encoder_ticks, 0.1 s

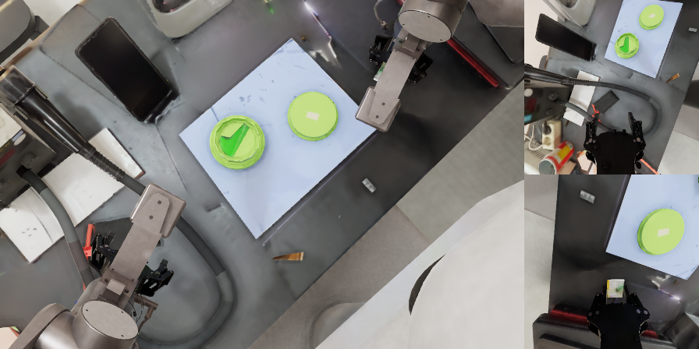R joints 12 50 -55 -82 -39 6 54, 277 -306 14, 1 0 -100, 93 36 1, 38. L joints -59 55 119 -110 -49 29 15, 297 161 111, 30 -29 -91, -91 -38 -18, 69. Camera 136 79 1041, 14 -12 -98, -65 -76 0
2187,2613,1421,1117,1609,2120,2668,38,1372,2675,3403,795,1488,2377,2220,69

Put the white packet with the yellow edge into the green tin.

2188,2626,1425,1097,1621,2120,2681,32,1372,2675,3403,795,1488,2377,2220,70
